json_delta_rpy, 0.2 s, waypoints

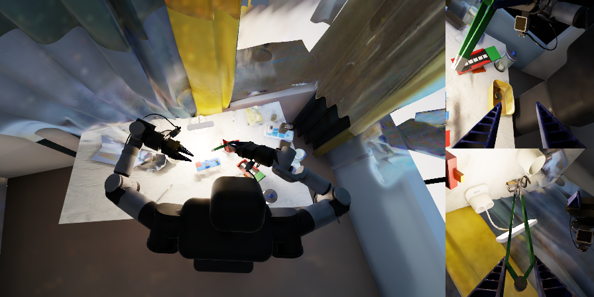R 378 -17 320, 37 79 -49, -55 61 57, 34. L 302 175 307, -30 -92 -24, -71 5 70, 47. Camera 42 21 1297, 30 0 -95, 3 -100 1

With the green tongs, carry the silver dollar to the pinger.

{"right": {"position": {"x": 39.1, "y": -18.0, "z": -1.9}, "rotation": {"roll": -14.7, "pitch": 0.4, "yaw": -8.3}, "grip": 0.34}, "left": {"position": {"x": 0.1, "y": 0.0, "z": 0.1}, "rotation": {"roll": 0.3, "pitch": 0.0, "yaw": 0.3}, "grip": 0.46}}
